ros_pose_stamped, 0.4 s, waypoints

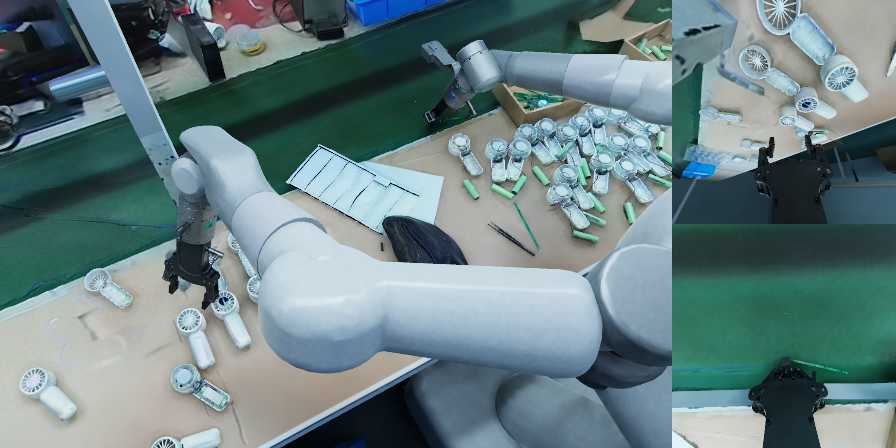R 620 -63 -27, 35 1 -94, -2 -100 -2, 0. L 408 608 110, -20 39 -90, -79 -60 -8, 57. Camera -8 545 903, 45 -24 -86, -48 -88 0
right_pose: {position: {x: 0.6204, y: -0.0631, z: -0.0275}, orientation: {x: -0.984, y: 0.014, z: -0.176, w: 0.006}}
right_gripper: {position: 0.0000}
left_pose: {position: {x: 0.4075, y: 0.6076, z: 0.1096}, orientation: {x: -0.877, y: 0.426, z: 0.177, w: 0.134}}
left_gripper: {position: 0.0573}

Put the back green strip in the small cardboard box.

right_pose: {position: {x: 0.6212, y: -0.0661, z: -0.0180}, orientation: {x: -0.984, y: 0.011, z: -0.178, w: 0.003}}
left_pose: {position: {x: 0.4075, y: 0.6077, z: 0.1096}, orientation: {x: -0.877, y: 0.426, z: 0.176, w: 0.134}}
left_gripper: {position: 0.0581}
